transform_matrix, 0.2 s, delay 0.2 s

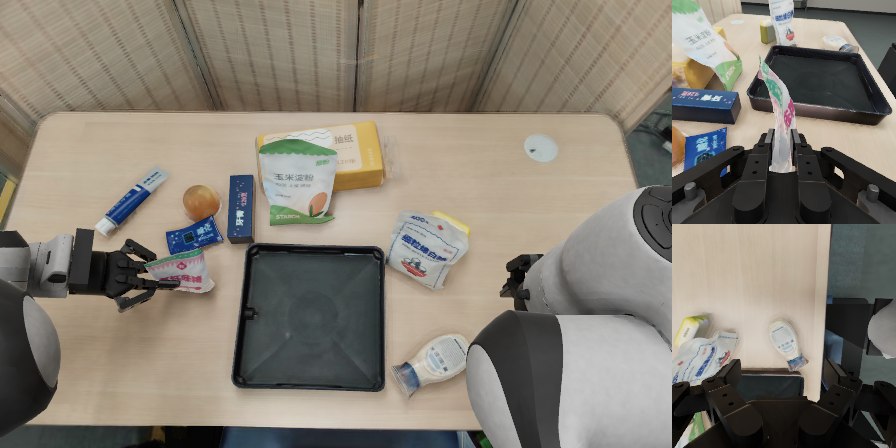R 329 -244 293, -2 -3 -100, -100 -4 2, 85. L 432 298 89, 12 -86 -50, -99 -15 3, 16. Camera 217 -17 877, 39 2 -92, 4 -100 0
right matrix: 0.044 -0.999 -0.018 0.329 -0.999 -0.043 -0.026 -0.244 0.026 0.019 -1.000 0.293; gripper: 0.085
left matrix: 0.100 -0.988 0.119 0.432 -0.495 -0.153 -0.856 0.298 0.863 0.027 -0.504 0.089; gripper: 0.016

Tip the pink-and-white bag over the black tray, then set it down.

left matrix: 0.087 -0.985 0.146 0.440 -0.494 -0.170 -0.853 0.306 0.865 0.002 -0.501 0.081; gripper: 0.000
